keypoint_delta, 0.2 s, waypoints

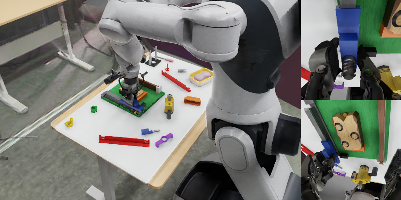R -88 737 1167, -19 94 -27, 72 32 61, 110. L -83 819 979, -1 100 0, 59 1 81, 24. Camera 883, 0 64 77, 100 0 0

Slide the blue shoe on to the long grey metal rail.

R500500500503501503497499498 L495500504484500481512500520
